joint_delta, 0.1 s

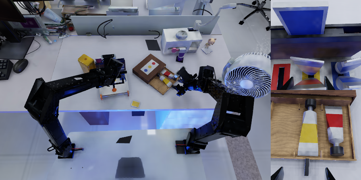R joints -14 84 41 -17 -37 -48, 330 -274 61, 49 49 -72, 70 -71 0, 49. L joints -38 101 67 -15 -31 -32, 402 94 98, 72 6 -70, 9 -100 1, 35. Camera -121 -16 832, 48 -2 -88, -3 -100 1

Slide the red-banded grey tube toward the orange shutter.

R500500500500500500501 L480484484487481472489
